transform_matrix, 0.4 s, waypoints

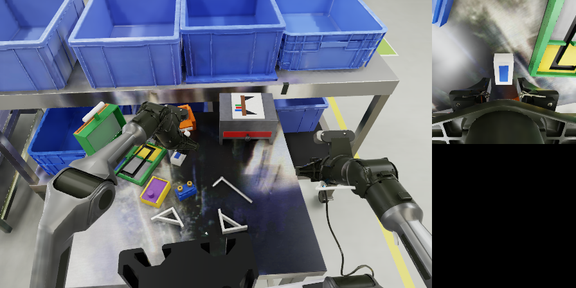R 267 -323 161, 64 -5 -77, 9 100 0, 34. L 474 29 51, 30 -17 -94, 50 87 0, 44. Camera -116 -6 739, 65 -9 -76, -14 -99 0
right matrix: -0.763 0.088 0.640 0.267 0.070 0.996 -0.054 -0.323 -0.642 0.004 -0.766 0.161; gripper: 0.034
left matrix: -0.814 0.497 0.302 0.474 0.467 0.868 -0.170 0.029 -0.347 0.002 -0.938 0.051; gripper: 0.044

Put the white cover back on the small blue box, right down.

left matrix: -0.814 0.497 0.300 0.477 0.467 0.868 -0.170 0.028 -0.345 0.002 -0.939 0.021
